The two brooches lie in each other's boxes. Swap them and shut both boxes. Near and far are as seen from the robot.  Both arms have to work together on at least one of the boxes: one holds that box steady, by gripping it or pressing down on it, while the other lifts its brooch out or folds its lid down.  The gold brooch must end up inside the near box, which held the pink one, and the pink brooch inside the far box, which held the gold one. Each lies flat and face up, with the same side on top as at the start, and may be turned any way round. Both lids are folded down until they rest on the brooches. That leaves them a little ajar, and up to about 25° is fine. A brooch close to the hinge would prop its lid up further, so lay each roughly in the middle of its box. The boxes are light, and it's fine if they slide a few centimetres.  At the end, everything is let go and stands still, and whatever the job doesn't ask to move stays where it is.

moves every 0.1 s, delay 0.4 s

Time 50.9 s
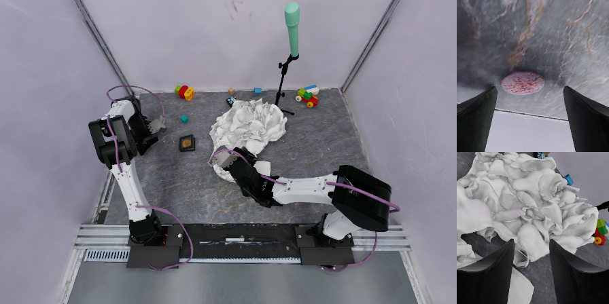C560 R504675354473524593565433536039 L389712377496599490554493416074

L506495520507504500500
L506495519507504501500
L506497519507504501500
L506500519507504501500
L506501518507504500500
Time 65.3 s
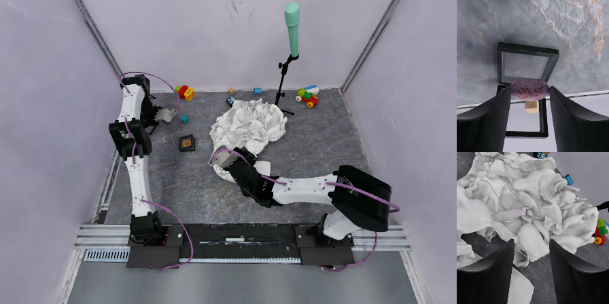C560 R504675354473524593565433536039 L395702406494600500480499402043

L504494499
L503493499
L502493499
L501493499
L501493500
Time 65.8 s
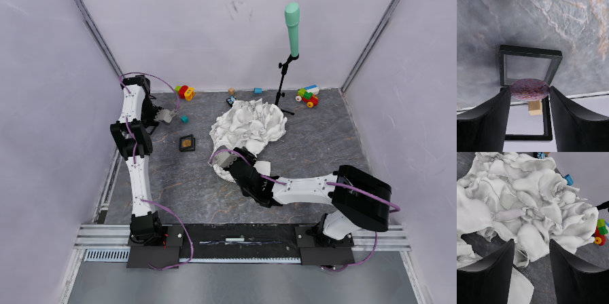C560 R504675354473524593565433536039 L395703407494600500478499403043

L500493501
L500493502
L499493502
L500493502
L499494503
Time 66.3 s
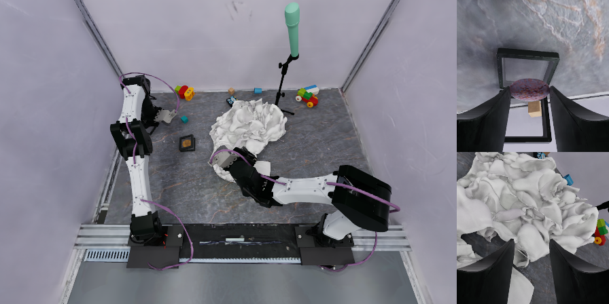C560 R504675354473524593565433536039 L396703406495600499476498403043

L500494503
L499494502
L500495502
L499496502
L500498502
L499502501
L500503501
L500504500
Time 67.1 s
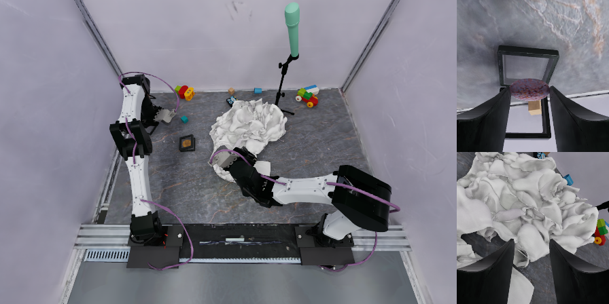C560 R504675354473524593565433536039 L396702406495600500476499403043

L500504500
L500504500
L500505499
L500505499
L500505499
L498513500
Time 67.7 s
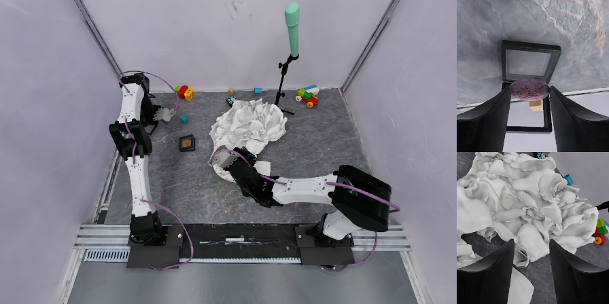C560 R504675354473524593565433536039 L396701407495600502476500403043

L498520501497500499490
L498520501
L499524501497500499490
L499527498495501499490
L499527497496501499490
L499528497496501499490
L499526497496500499490
L499520499
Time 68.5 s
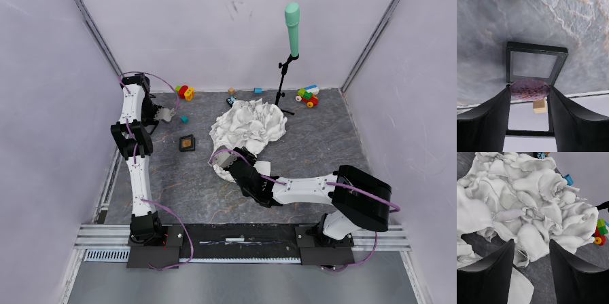C560 R504675354473524593565433536039 L396702408495600502476501403043

L499519499
L499520498
L499522497
L499519498
L499516499
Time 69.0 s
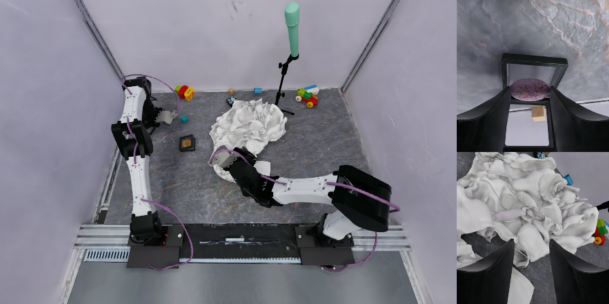C560 R504675354473524593565433536039 L396706408495600501476500403043

L499515497
L499511497
L499511497
L499511497
L499511496
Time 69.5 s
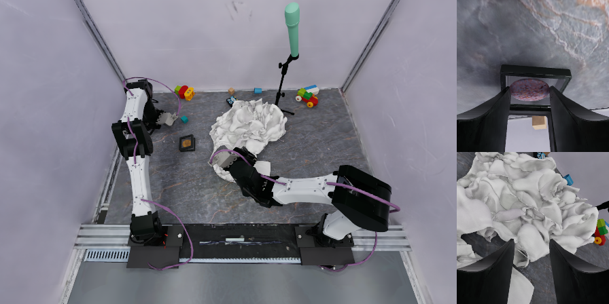C560 R504675354473524593565433536039 L396710408495600500476499403043

L499511496
L500510497
L500510497
L500510497
L499510497498500499514
L500510497498501499506
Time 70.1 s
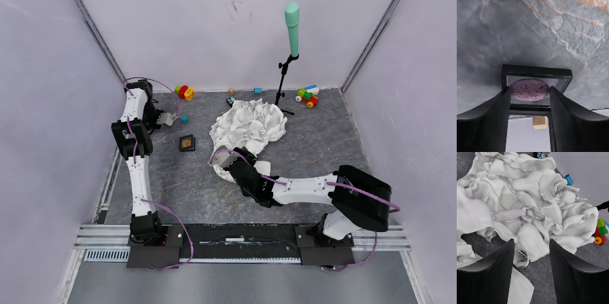C560 R504675354473524593565433536039 L396710408495600501476500403043

L500510497
L501509497
L501509496
L501509496
L501509496
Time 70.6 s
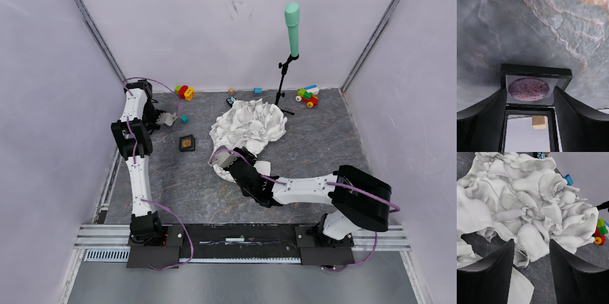C560 R504675354473524593565433536039 L395710408495600501476500403050

L501505497498500500506
L501502498498499500506
L500494501500499500513
L499485503502499500509
L497475500502500500506
L494465495
L493461496
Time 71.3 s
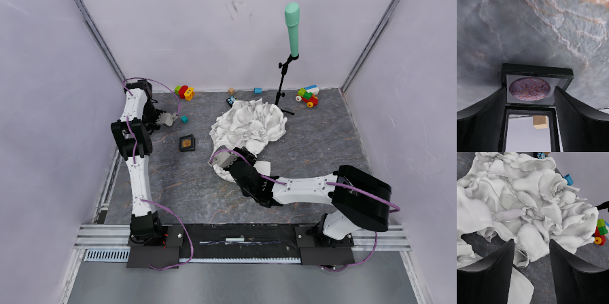C560 R504675354473524593565433536039 L395710408495600501476500403054

L495461496503500501500
L498469498503500501500
L502482494
L502480496
L501479498
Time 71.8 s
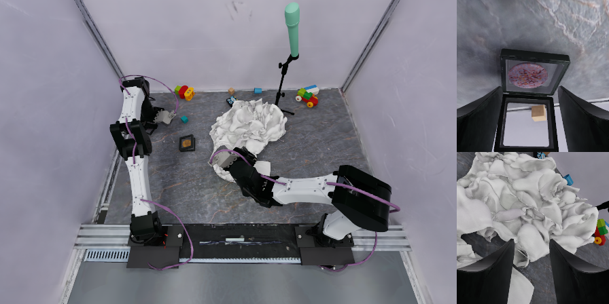C560 R504675354473524593565433536039 L393705409495600503477502403061

L501479498
L501478499
L501478500
L501479501503500501500
L500482503503501502500
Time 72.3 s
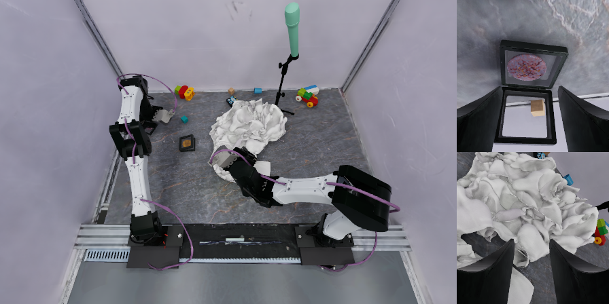C560 R504675354473524593565433536039 L393705408495600502477501403061

L500487504503501502500
L500494503
hold
L499503501
L498503501
